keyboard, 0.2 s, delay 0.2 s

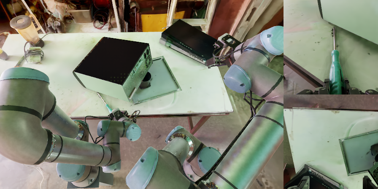R 349 583 492, -5 88 46, -100 -2 -6, 87. L -167 973 418, -44 68 59, 80 0 60, 25. Camera 995, 1 86 50, 100 -1 0

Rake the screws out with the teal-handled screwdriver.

L> a7 f1 s7 q3 x25
